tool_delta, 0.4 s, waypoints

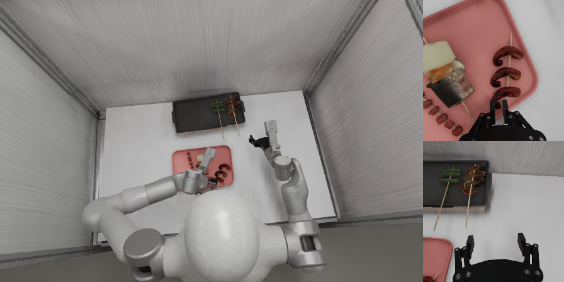R 210 1127 423, -19 63 76, 97 1 24, 71. L -8 1241 246, 33 92 23, 91 -24 -33, 12. Camera 1289, -1 94 33, 100 1 0

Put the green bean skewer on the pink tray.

L618491509511512471509
